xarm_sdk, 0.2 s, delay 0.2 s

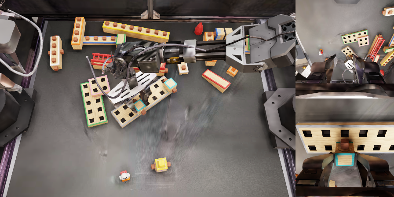R 26 29 45, -21 -15 -97, 62 -78 -1, 31. L -11 283 285, 0 -31 -95, 100 2 0, 34. Camera -254 2 729, 41 0 -91, 1 -100 0
right.set_servo_cartesian([25.5, 29.3, 44.6, -179.2, 14.6, 38.6])
right.set_gripper_position(383)
left.set_servo_cartesian([-10.7, 283.5, 285.0, -180.0, 18.0, 90.9])
left.set_gripper_position(429)

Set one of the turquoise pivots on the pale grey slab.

right.set_servo_cartesian([24.9, 26.1, 30.0, -180.0, 15.5, 38.4])
right.set_gripper_position(0)
left.set_servo_cartesian([-10.6, 283.5, 284.9, -180.0, 18.0, 90.8])
